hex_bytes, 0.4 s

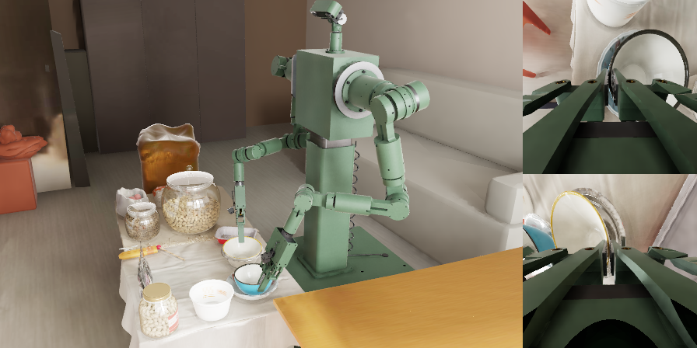R -81 906 1715, 4 89 -44, -9 45 89, 3. L -1 912 1386, -39 92 3, -41 -20 89, 5. Base. Camera 976, 0 34 94, 100 0 0

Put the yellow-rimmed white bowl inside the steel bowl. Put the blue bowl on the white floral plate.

7FD8017F98068127F9C808097F77FF7EE7FF802BCF800800800
